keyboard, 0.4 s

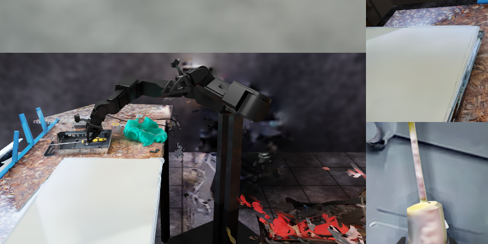R -465 675 1595, -39 91 -14, -34 -1 94, 26. L -62 378 1391, -79 36 -49, -39 31 87, 99. Base. Camera 709, 0 34 94, 100 0 0

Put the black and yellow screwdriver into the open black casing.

R> d2 s4 x26
